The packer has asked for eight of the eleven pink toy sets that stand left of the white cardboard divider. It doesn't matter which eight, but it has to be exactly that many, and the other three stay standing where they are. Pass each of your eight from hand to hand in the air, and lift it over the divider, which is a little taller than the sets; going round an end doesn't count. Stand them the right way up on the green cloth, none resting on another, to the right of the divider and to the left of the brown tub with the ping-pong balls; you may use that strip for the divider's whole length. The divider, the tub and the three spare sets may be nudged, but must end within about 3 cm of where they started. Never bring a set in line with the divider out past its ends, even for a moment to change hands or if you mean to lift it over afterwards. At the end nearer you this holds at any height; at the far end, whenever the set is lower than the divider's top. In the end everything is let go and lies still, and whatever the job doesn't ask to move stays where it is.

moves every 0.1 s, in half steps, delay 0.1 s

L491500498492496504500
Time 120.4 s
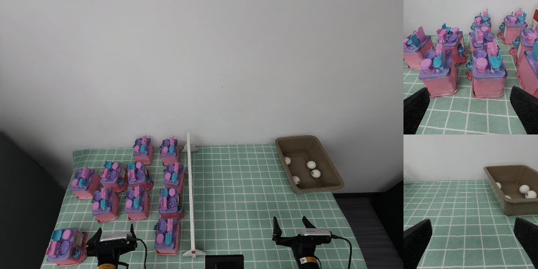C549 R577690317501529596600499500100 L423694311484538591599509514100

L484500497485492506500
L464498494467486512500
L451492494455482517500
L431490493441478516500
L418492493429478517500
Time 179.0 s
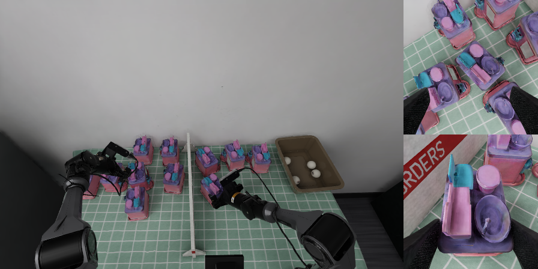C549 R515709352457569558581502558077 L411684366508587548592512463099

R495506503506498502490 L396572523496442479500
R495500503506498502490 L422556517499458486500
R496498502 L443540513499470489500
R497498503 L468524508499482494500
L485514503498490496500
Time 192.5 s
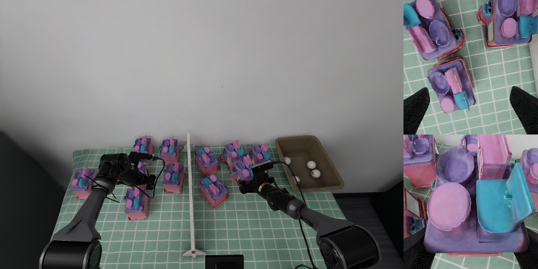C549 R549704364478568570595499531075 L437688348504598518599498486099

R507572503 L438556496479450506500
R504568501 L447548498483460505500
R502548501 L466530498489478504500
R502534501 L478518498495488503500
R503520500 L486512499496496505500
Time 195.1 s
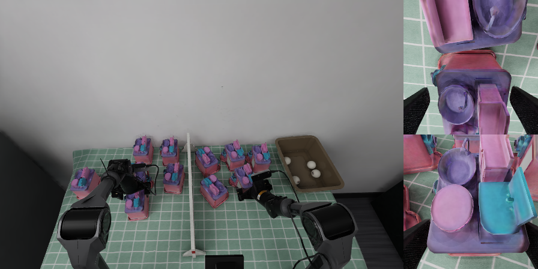C549 R550718364476568570595500532099 L427712348497600499599503511099

L507504495
L507504495
L505504494
L505504494
L504502495
hold
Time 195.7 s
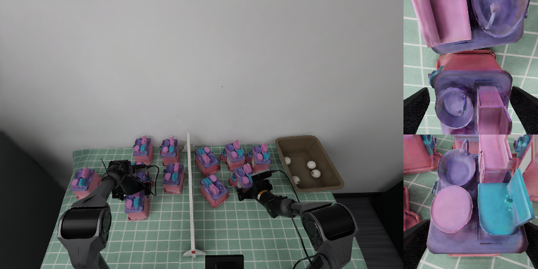C549 R550717364476567570595500532099 L428713347498600499599502511099

hold
hold
hold
R502488491 L500500500500500500461
R504474483 L501500498500500500461
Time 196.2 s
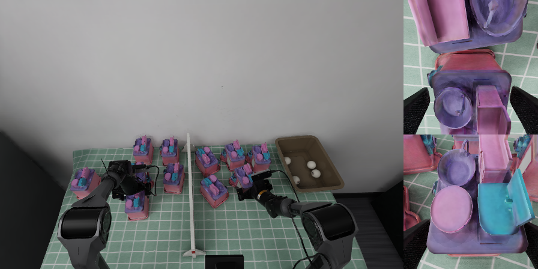C549 R550717364476567570595500532099 L428713347499600499599502511085

R509452466500502500500 L501500498500500500475
R516440449 L501504498499502502485
R507432444499496494500 L501490498499500502485
R496428445502490491500 L501476498500500500485
R474428453504480485500 L505450497500498500490
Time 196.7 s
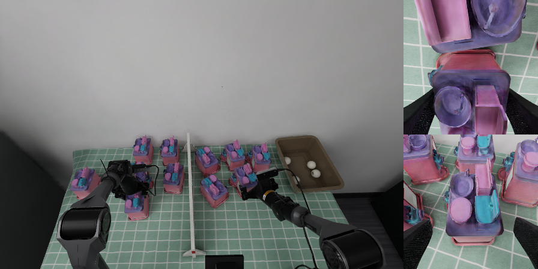C549 R551701358476564573595499532099 L428713347499600499599502511077

R456430459506472479500 L513424497501496498490
R426422471511460470500 L541402500512482492490
R401412479516450464500 L570390503520470488490
R380408482520448460500 L598386516531460481490
R373408485523452456500 L611384526535454477490
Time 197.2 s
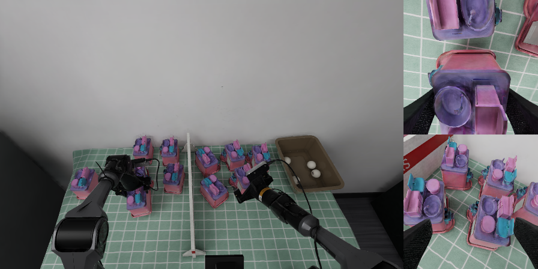C549 R535683352467563570579478557099 L436698348503600506597496524077

R372408486528458456500 L616384538537452471490
R371414488531464456500 L617384543538452466490
R382430489529472462500 L620388549537454461490
R397438491528480466500 L623388551537454455490
R425458493523488475500 L628394552532456451490
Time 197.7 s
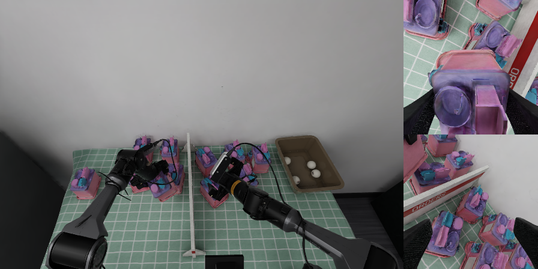C549 R509662350464556575552446566099 L459681356516594529581470550077

R447474495517494483500 L632398550529456446490
R471494497509498489500 L621412544523462449490
R487506500502500494500 L608426539516468451490
R494510501 L581446530512478463490
R494512501 L561454524510484472490
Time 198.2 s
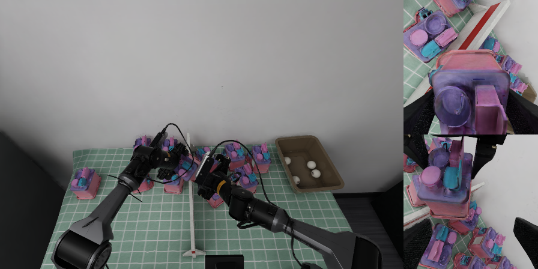C549 R503658350465552578546437563099 L481669363532583546553444564077

R496512499 L536462516510490482490
R496512499 L521466512509496489490
R496510499 L514470509509498492490
R497506500 L512470507509500495490
L512472507509500495490
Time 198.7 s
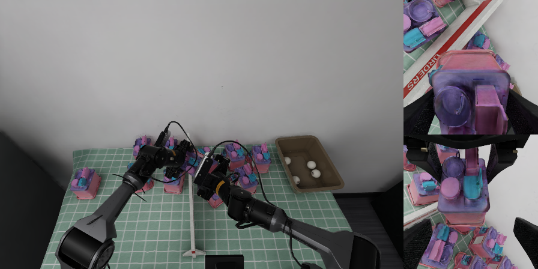C549 R502659349466553578546437563099 L484668365535581548547441565077

L511472506509500495490
L508474506507500495490
L505480504
L503488500
L501496498
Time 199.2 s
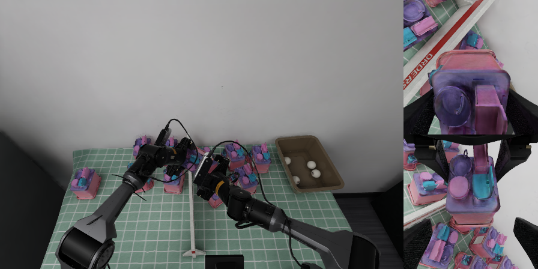C549 R502659350466553578546437563099 L486665366536578550547438563077

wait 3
R495506509
R492512519
R484524539503498500500
R477532554
R475532559504498501500
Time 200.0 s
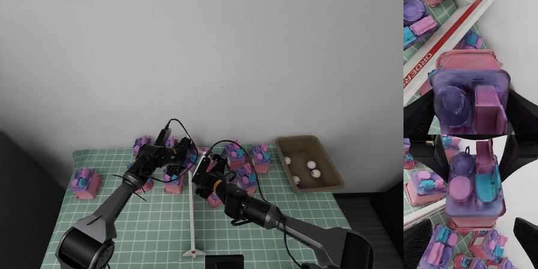C549 R500663354467553578544436563099 L486665366536578551546438563077

R475530557505496504500
R480520543505496504500
R485514531
R490504518
R495500509
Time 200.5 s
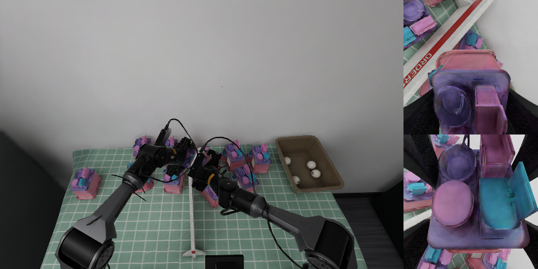C549 R497669363466551579544435562099 L486665366536578551546438563077

R496496505
R497496503
R497496503
hold
R499498502499500502461
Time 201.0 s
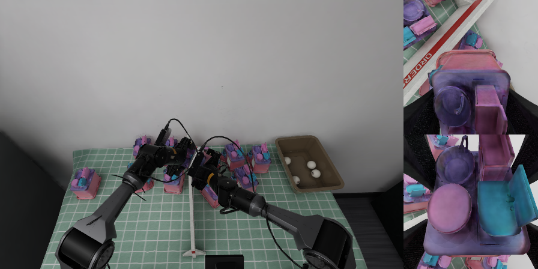C549 R496668363465551579544435562099 L486665366536578551546438563077

R500500500499500502461
R500500500500500500475
R503502500500500500486
R503500500500500500486
R501502498500500500486
R502502501
R500502500
R501502498
hold
L498502499500500500524
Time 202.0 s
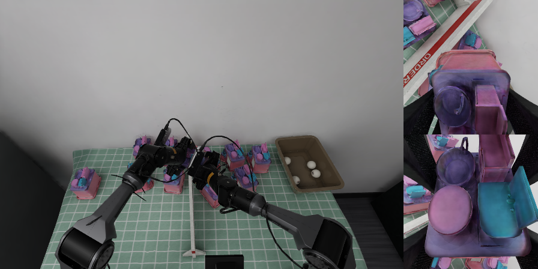C549 R496668363465551579544435562075 L486664366537578551546437563077

L498500499500500500524
L498500499500500500517
R497494500 L500504500
R497492500 L500506500
R497492500 L499506502
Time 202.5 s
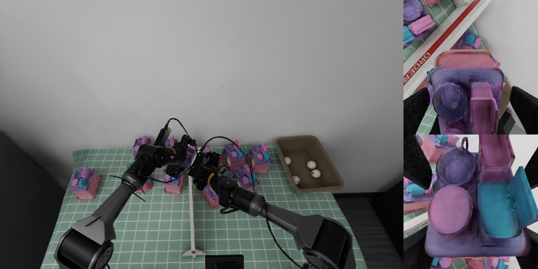C549 R497669363465551578544435562075 L486664366537578551545437563099

R497494500 L500506500
R509494492 L494494492
R521496484 L488482483
R553502466496502502490 L477458465
R578504452493504505490 L468440451497500503500
R609514445486510514490 L455442461
R628524441480516522490 L446450477499498507500
R638534442476524529490 L426476509500498516500
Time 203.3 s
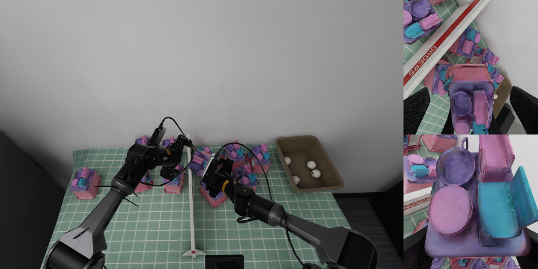C549 R514671354466554577549440563075 L481654358537578550546437563099

R639538440475528534490 L408498531501498524500
R638542442478534536490 L388534548498506537500
R635544442481536536490 L380566559493514546500
R634548444485542537490 L374594560487524554500
R632550445489546535490 L374604557483532556500
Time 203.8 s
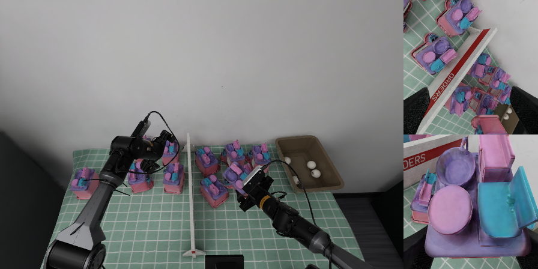C549 R545680343474558577575463554075 L461660367522585548561450561099

R629560453489554535490 L376606551481538555500
R625570460488558534490 L377606550480542553500
R616586478482562535490 L380606546479544548500
R608596490481564536490 L379606544476546545500
R585598507484554536490 L391594535480542538500
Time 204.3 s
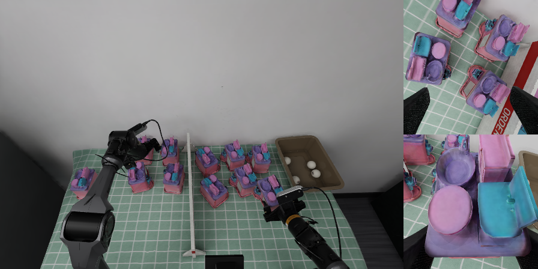C549 R570693335493562578596482523075 L440680376505594533586479546099

R563600518488544534490 L404584530482538532500
R533584517497524523490 L425560522487528523500
R518568512501510511490 L444542519492522516500
R509550508 L464520512495512509500
R503540505504498501490 L478508508498506506500
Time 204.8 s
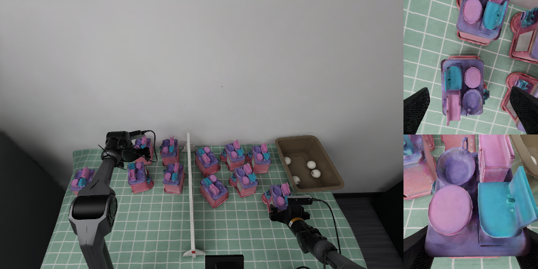C549 R580713337498569573600500502075 L425695380496597522597498526099

R502530501 L485502506
R503522500 L489502504
R504512498 L487504503
R505506497 L487504503
R505504497 L490504500
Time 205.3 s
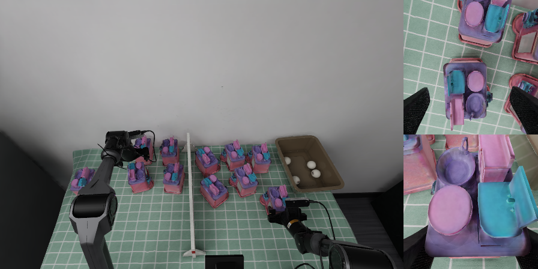C549 R579717338497568573600500504075 L424695381495597523597499525099

R505504497 L493502499
R504504495
R504504495
R504502495
hold
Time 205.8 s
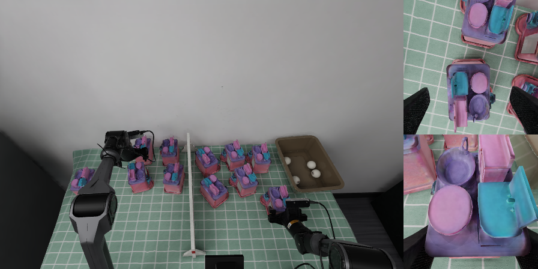C549 R580717337498568574600500503075 L423695381495597523597500525099

hold
hold
hold
R500500500500498500526 L500514500496500499500
R500500500500498500526 L499528502490500500500
R500500500500498500518 L497556503486498499500
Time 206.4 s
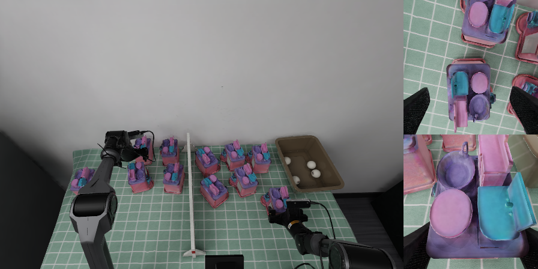C549 R580717338498567574600500502097 L423697381495598521597500525099

R497504497 L496576505481498498500
R497504497 L496580505488498498500
R498504499 L496576505493500499500
R498504499 L499556507
L499542507
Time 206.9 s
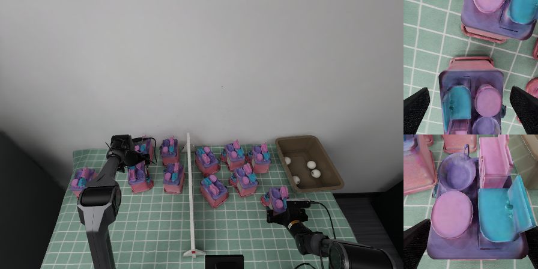C549 R580717338498567574600500503099 L422712381495599511597502526099

L501524506
L502512504
L502506501
L502506501
L502506501
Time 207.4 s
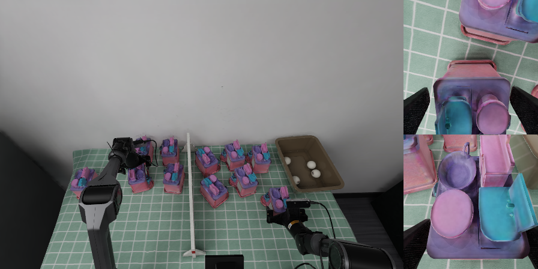C549 R580717337498567574600500503099 L422714382495599511597502525099

hold
hold
hold
hold
hold
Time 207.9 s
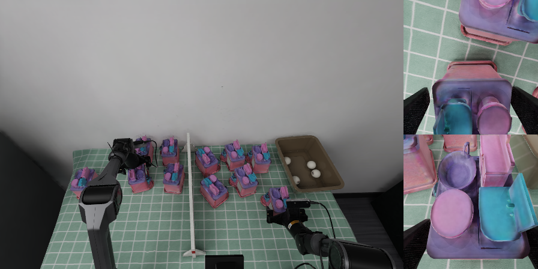C549 R580717337498567574600500503099 L422715382495599512597502525099

R500490497 L500498500501500498461
R501482496501502498500 L500498500500500500461
R505462491504504498500 L500498500500500500475
R507444488505506497500 L500498500500498500485
R506426487505504494500 L500484500500498500485
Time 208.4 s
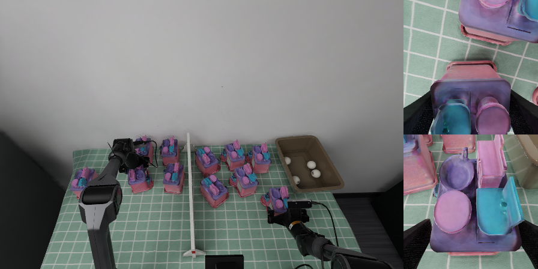C549 R581714336499567574600499502099 L422715382495599512597502525076

R501416486506502489500 L503468500503500500485
R489404494508490481500 L507432498506496499490
R476396501511480473500 L510398500513494500490
R446398513513466472500 L531362497524482496490
R422404517510458472500 L549344491532470492490
